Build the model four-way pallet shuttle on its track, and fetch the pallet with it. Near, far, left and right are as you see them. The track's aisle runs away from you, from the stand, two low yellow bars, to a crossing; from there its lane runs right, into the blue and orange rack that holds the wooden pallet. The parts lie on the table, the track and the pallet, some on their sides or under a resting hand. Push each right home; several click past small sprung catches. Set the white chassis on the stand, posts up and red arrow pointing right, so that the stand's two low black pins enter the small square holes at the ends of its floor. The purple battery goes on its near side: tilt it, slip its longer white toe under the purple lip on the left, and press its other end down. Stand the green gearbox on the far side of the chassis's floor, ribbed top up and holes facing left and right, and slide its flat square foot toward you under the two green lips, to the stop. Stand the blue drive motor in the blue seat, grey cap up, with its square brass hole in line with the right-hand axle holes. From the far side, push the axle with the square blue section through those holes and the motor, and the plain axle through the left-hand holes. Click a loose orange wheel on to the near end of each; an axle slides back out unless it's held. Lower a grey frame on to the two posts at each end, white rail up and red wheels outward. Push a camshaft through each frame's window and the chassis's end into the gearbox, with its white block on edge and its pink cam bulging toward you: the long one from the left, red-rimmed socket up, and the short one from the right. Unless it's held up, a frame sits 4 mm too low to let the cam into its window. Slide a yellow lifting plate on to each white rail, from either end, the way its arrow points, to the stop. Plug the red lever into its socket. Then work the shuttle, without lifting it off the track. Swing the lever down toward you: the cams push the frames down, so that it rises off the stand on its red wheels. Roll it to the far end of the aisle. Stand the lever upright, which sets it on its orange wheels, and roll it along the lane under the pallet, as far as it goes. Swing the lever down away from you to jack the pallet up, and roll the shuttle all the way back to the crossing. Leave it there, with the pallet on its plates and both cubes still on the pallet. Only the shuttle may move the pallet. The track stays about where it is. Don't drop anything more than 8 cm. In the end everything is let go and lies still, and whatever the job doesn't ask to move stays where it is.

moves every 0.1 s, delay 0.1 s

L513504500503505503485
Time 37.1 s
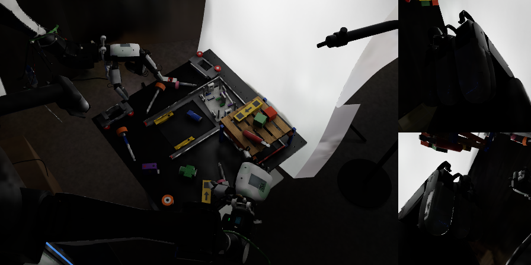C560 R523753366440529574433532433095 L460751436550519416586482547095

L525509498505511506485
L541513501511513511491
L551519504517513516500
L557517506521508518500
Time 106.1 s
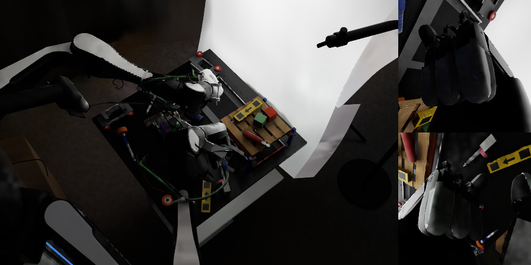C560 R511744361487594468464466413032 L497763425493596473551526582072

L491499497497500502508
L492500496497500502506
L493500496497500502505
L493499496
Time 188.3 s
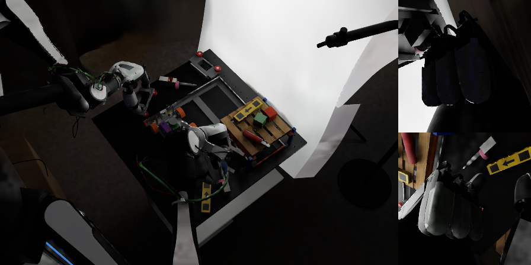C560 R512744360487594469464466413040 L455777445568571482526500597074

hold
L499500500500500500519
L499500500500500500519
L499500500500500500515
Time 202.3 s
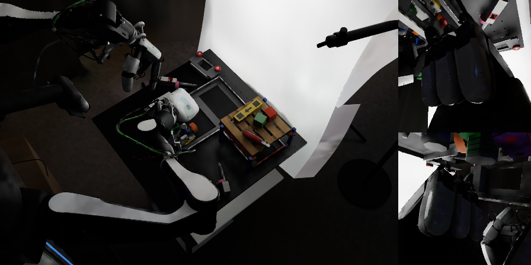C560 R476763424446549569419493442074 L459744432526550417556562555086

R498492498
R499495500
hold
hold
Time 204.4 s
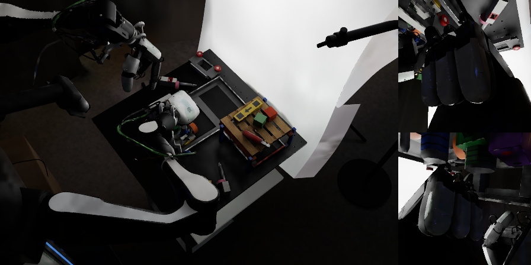C560 R476765423445547569419491442074 L459744432526550417556562555086

R500503500
hold
hold
hold
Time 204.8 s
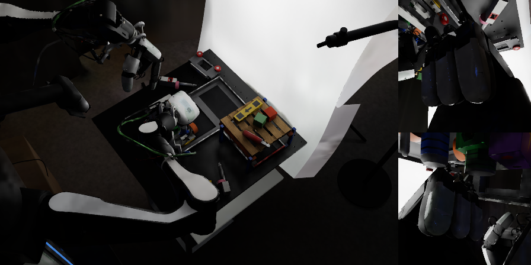C560 R476765423445548569419491442074 L459744432526550417556562555086

R500499500500500500519
R500499500501500500519
R500499500501500500514
R500499500500500500508
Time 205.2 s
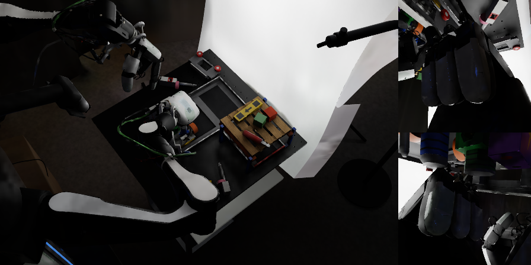C560 R476765423445547569419491442080 L459744432526550417556562555086

R500499500500500500506
R500499501500500500505
hold
hold
R501488500 L507506508507502501492
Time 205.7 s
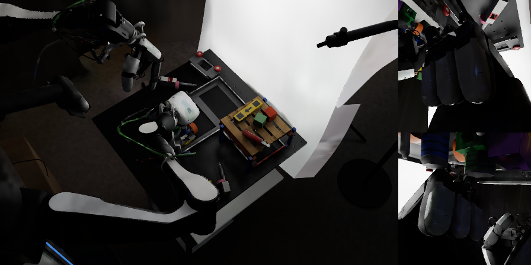C560 R476766423445548569419491442082 L459744432526550417556562555086

R501477500 L514512516515503501492
R503468497500499499500 L524518525524506502495
R505465492498497498500 L530521529529508502500
R514472478492494494500 L535523532532509502500
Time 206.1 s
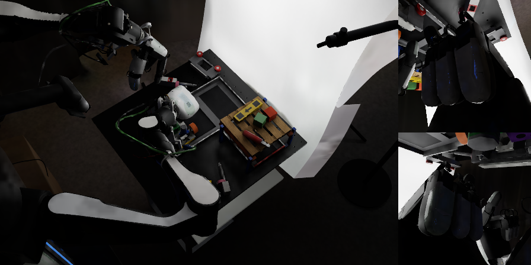C560 R476756422445552566421492440082 L465750442521572434557545568084

R521479467488491491500 L535524530532510503500
R528485457486489490500 L535524530532510503500
R531488452485488489500 L535525529532510503500
R532488451484488488500 L535525529532510503500
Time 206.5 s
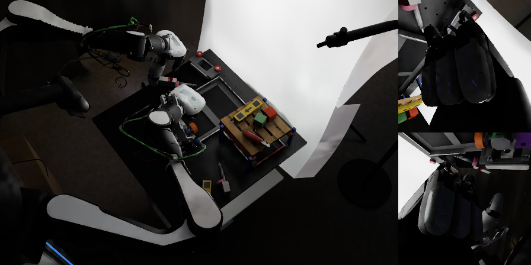C560 R485751407447574541432492427082 L478758457514595471564514576084

R531489451484488488500 L534526528532510503500
R528489452484489489500 L529522522527508503500
R527491451484489490500 L524519516521507503500
R527491450483489489500 L514512506511504502500
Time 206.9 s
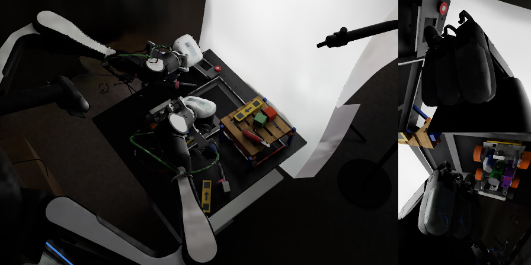C560 R496747388459591510447485416082 L489766467510599506571488569083

R526492450483489489500 L506505500504502501500
R525492451483488489500 L502501499
R524493451483488489500
R519495458486491491500
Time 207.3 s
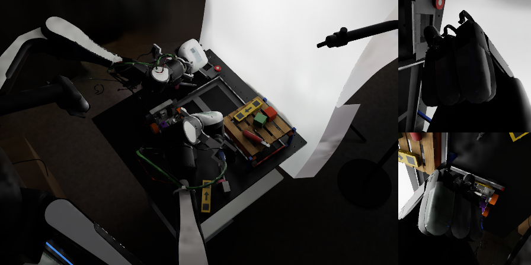C560 R507744369479596479461472412082 L491768467509599509573487567083

R515496466489493493500
R508498481494496496500
R502499492
R499500498
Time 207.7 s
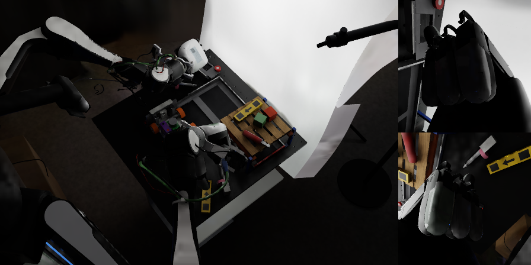C560 R511743360487594468464466413082 L491768467509599509573487567083

hold
hold
hold
L509501506503500496460
L519501512506500493460
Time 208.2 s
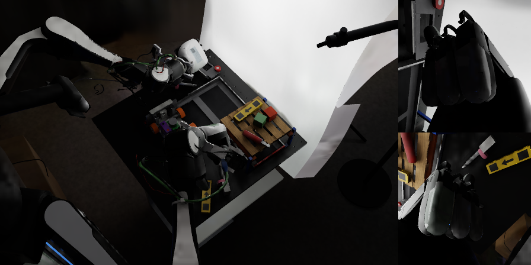C560 R511743360487594468464466413082 L492768468512599510572484567072

L526502518509500492465
L528504516509500492481
L521504510506501495492
L515511504504501497500
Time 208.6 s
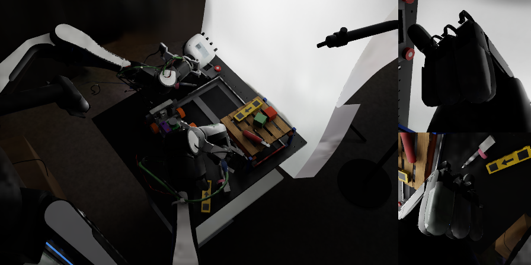C560 R511743360487594468464466413082 L501768475523595521569469566036

L511515504503501497500
L508515502
L504514500
L502512499
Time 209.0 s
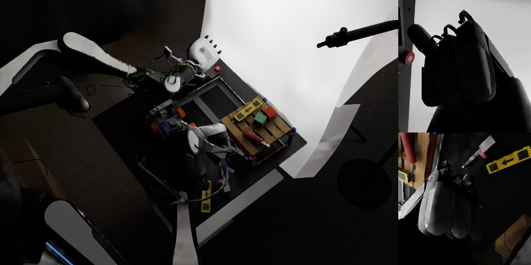C560 R511743360487594468464466413082 L504773476526594523568465564036

L501510499
L500510499
L500507499
L500506499
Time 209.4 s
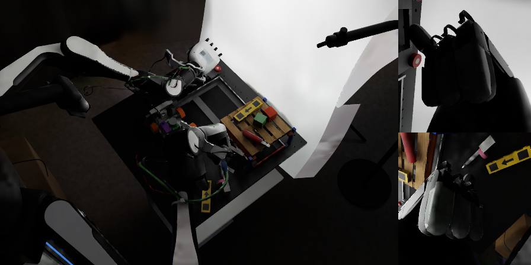C560 R511743360487594468464466413082 L504776476526594523568465564036

L500507499
L500508499
L500506499
L501504499501500500467
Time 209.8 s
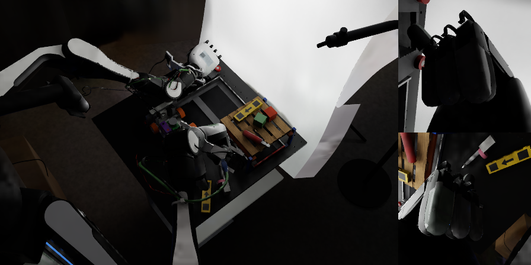C560 R511743360487594468464466413082 L504778476526594523568465564036

L501502499501500500467
L500502499500500500479
L500502499499500500487
L500502499500500500487
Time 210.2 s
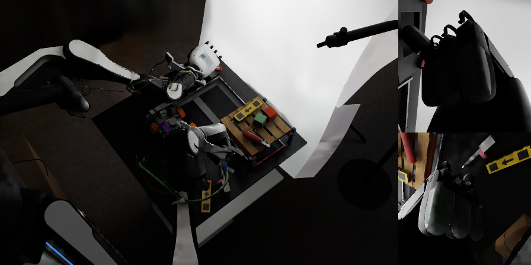C560 R511743360487594468464466413082 L504778476526593525568464564019

L500501499500500500487
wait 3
R494505504502497494508 L500489500
R488510509503495487508 L501477499
R478515512503490481507 L501464495500504504490
R472516514503486477505 L500454495501507508490
R469515517504483475505 L498451491501512515490
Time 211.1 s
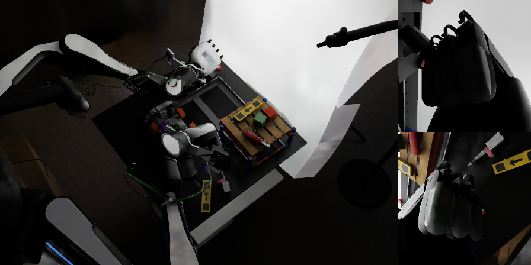C560 R505748364509596475463480409086 L504769473518595523575471559019

R468515518504482475500 L496450486501515521490
R467517521505483474500 L497454479500518522490
R464519524506482474500 L498457474499519522490
R456522527508481474500 L498470466499519522490
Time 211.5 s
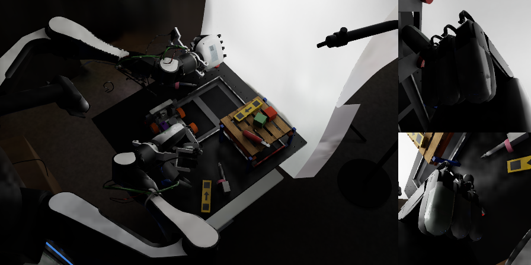C560 R496752370547587486476497403086 L502751466490595528593499537019

R450525527509482476500 L497480458499519523490
R449527524509484478500 L496491451500519524490
R449528521509485479500 L495498446499519525490
R455525516507487483500 L496500443500520526490
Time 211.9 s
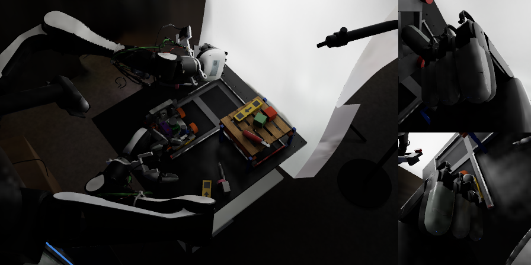C560 R482759379576565508500512401087 L499746451465587536594533512019

R462521511506490487500 L495499443501520525490
R477512506504494493500 L495498446501520526490
R489506502 L495498448502519527490
R497502500 L495499447502518526490
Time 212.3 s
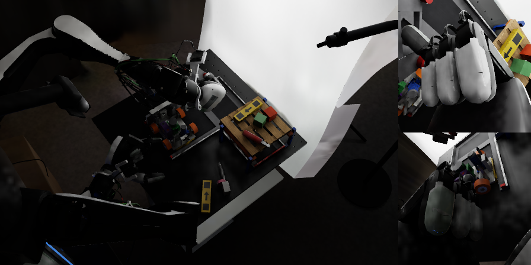C560 R473765382581555518510516402087 L497747431448569551575565488019

L495499446502520526490
L494504445502520527490
L493509446502520528490
L494514455502517524490
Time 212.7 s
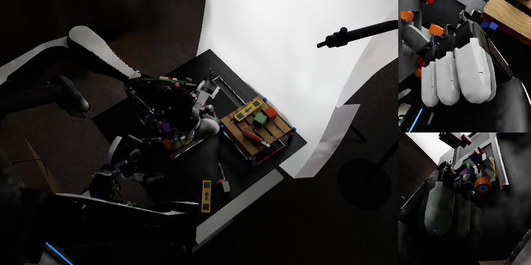C560 R473764382582555518510517402087 L494748412444546569541587474019

L494518463502514520490
L496517477501509511490
L498514489501504505490
L500506499
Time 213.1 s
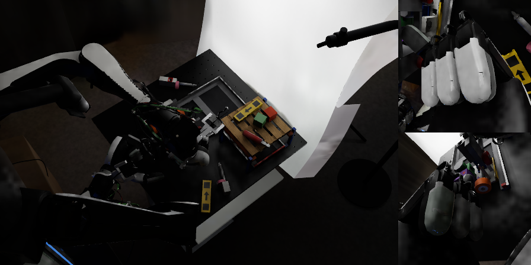C560 R473765382582555518510517402087 L492756401447535577520594471019

L501500502
L501498502
L501498501
L501497501
L501497502
L501498502
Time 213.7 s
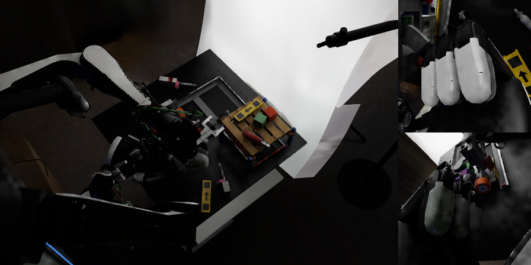C560 R473765382582555518510517402087 L492756401447535577520594471019

hold
hold
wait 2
L501501499500499499490
L502503499501498498490
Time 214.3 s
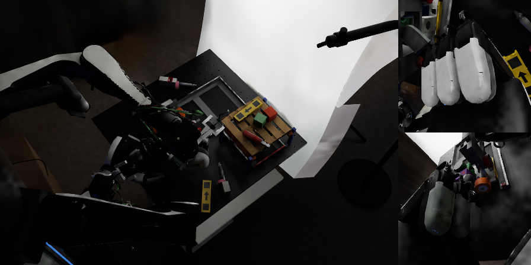C560 R473765382582555518510517402087 L492756402446535577520594472019

L502506500
L501508499
L500510498
L500509499
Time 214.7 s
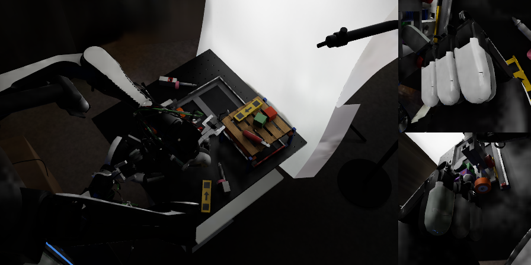C560 R473765382582555518510517402087 L493758402446535576522594473019

L500508499
L500508499
L500508499
L499507500
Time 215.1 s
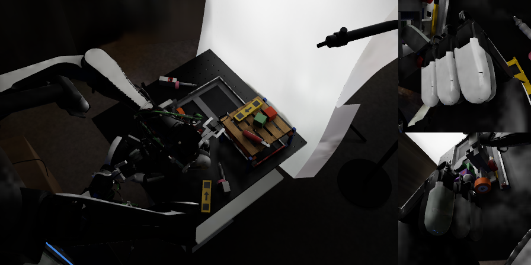C560 R473765382582555518510517402087 L493760401446535576522594473018

L500507500
L500508500
L500506500
L500506500
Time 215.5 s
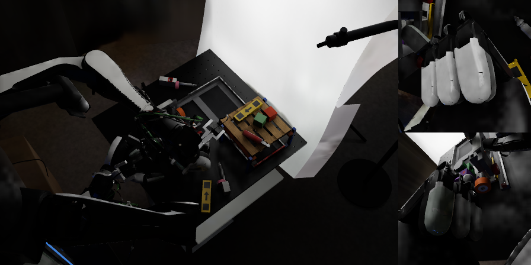C560 R473765382582555518510517402087 L493763402446535576522594473018

L500508500
L500506500
L500507500
L499508500
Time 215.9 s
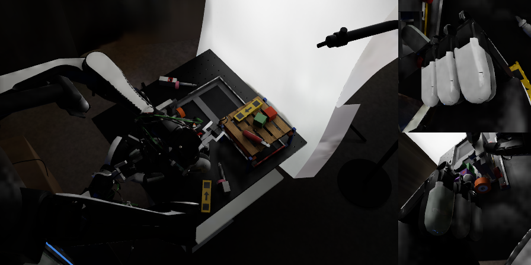C560 R473765382582555518510517402087 L493765402446535576522594473018

L499506500
L500507500
L500509500
L500508500
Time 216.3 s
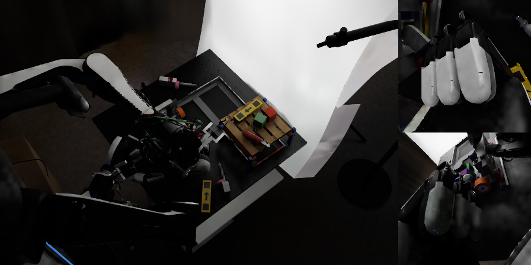C560 R473765382582555518510517402087 L493766402446534577522594474018

L500500500500500500490
hold
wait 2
L500502499500500500514
L501502498500500500513
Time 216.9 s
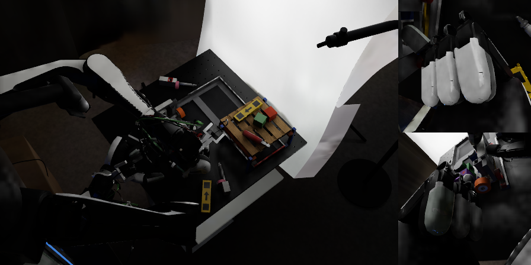C560 R473765382582555518510517402087 L493766402445534577522594474018

L503504497500500500518
L503505496500500500514
L504504494500500500513
L504503492500501500510
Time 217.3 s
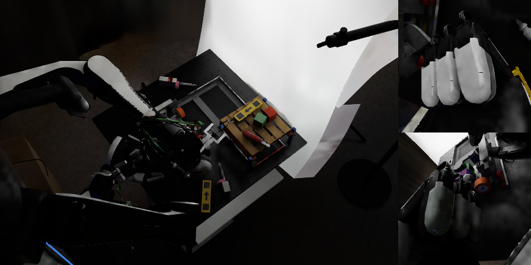C560 R473765382582555518510517402087 L494767401445534576522594474028

L505501491500501500508
L505500491500500500506
L505499491500500500505
L505499491
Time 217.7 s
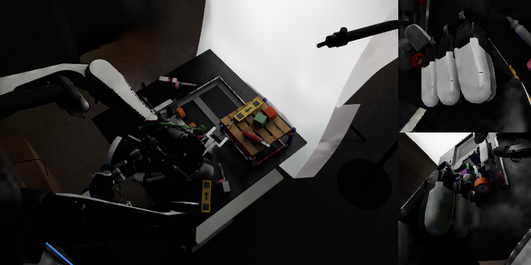C560 R473765382582555518510517402087 L496768399445534577522594475031

L505498492
L503499494
L501499497
L500500498
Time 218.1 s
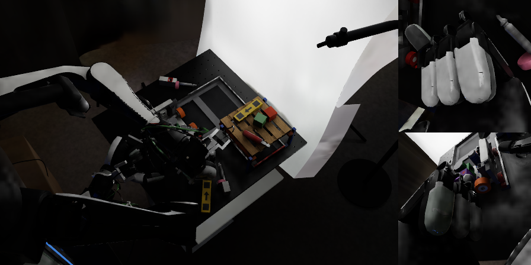C560 R473765382582555518510517402087 L497767397446534577522594475032

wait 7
L500490497
L500481494499501501500
L500468497499498498500
L498461501498495496500
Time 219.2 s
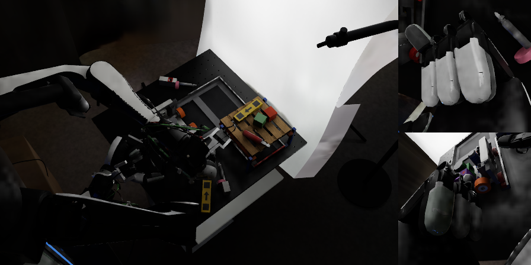C560 R473765382582555518510517402087 L497761395445535576523594474032

L490459511496490490500
L483459522494484486500
R508494499500502508472 L474470534493482484500
R516489498500503516472 L468479540493480482500
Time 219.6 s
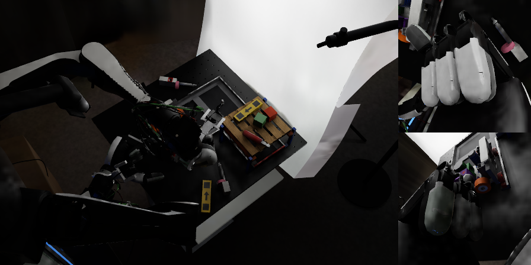C560 R473766381579559517509517402083 L492746399439551561544586472032

R529482493501508521479 L462490545493479482500
R539480487502512524492 L459496547492480483500
R547485482502518524500 L457499548492479482500
R551488480503521521500 L455500548492478482500
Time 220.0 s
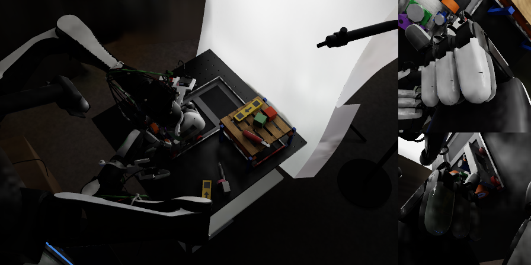C560 R482761378554583511488520403063 L477744414439571536569569480032

R549491481505524519500 L456499547493479482500
R547493481507525519500 L455499546493478482500
R544493483510526518500 L455500546492478482500
R544494483510527516500 L455500545492478482500
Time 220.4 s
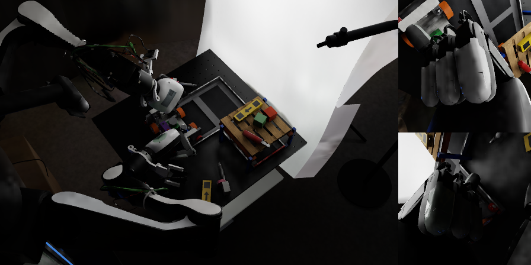C560 R497761372529595507452521414063 L462744429452587511587549495032

R540495484511527516500 L460499539494481485500
R537497485512527516500 L466499532496484488500
R533502486512527516500 L480500519497491494500
R530507487512527516500 L491500508499497498500
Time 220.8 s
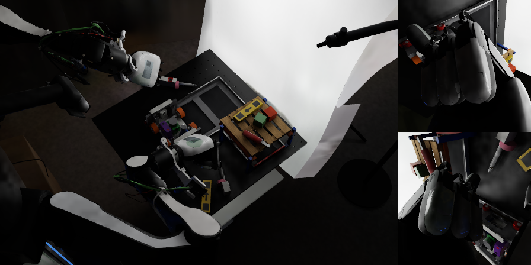C560 R510761368509598516422517440063 L450744441466594496593534512032

R526514489512526517500 L498500501
R523518491511526517500
R519517492508522514500
R515514494507518511500
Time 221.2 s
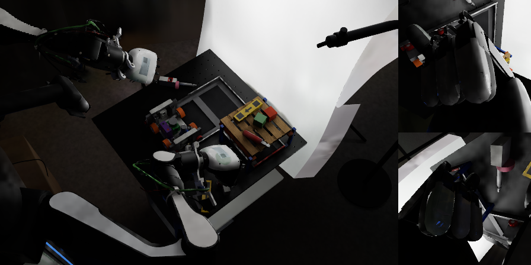C560 R518768364495595530404504472063 L450744442466594496593534512032

R508507497504509506500
R504502498501503502500
hold
hold
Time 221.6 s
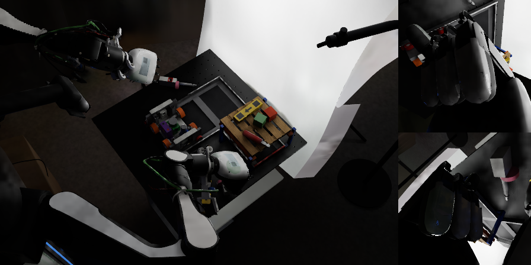C560 R519770364493594534402500480063 L450744441466594496593534511032

hold
R501500500507500501479
R502500499514500503479
R505499493519499503485
R508498491522499503495
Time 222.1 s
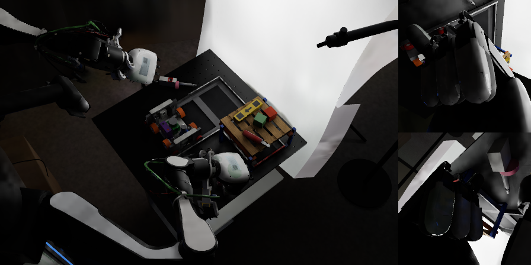C560 R519770366489584553402499481044 L450744441466594496593534511032

R512497488520499502500
R515498487519499502500
R511506489514499501500
R508515490508498499500
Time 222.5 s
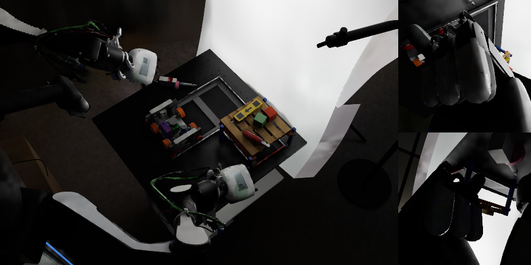C560 R522770363485563576402499482044 L450744441466594496593534511032

R503521495503498499500
R498526499
R496523501
R496519502
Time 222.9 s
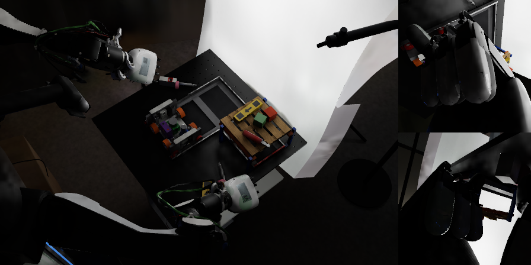C560 R524777362485561578402500481044 L450744441466594496593534511032

R497511501500499500460
R498505501500500500460
R498501501500500500474
R499501501500500500488
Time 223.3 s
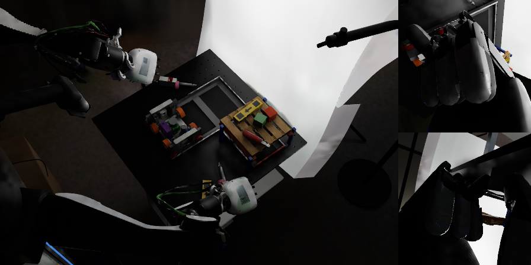C560 R523780362484561578402500480017 L450744441466594496593534511032

R499501501500500500488
R499501501500500500488
hold
hold
